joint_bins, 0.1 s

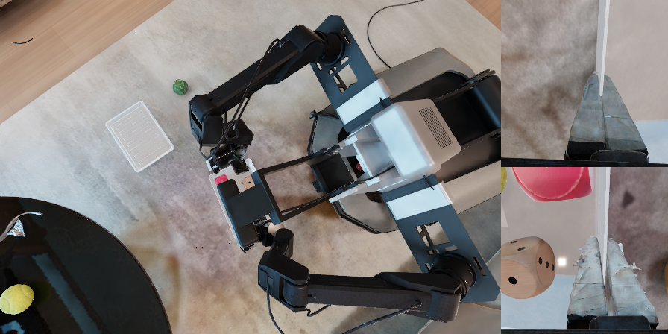R joints 17 131 -47 -61 -9 8, 278 -200 51, 25 11 -96, 0 -99 -11, 2. L joints -36 140 -76 -38 27 -15, 292 48 56, 25 -11 -96, 0 -99 11, 2. Camera 310 30 1159, -8 -18 -98, -91 41 0

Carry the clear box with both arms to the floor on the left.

131 122 132 131 124 129 0 127 123 134 127 129 127 0
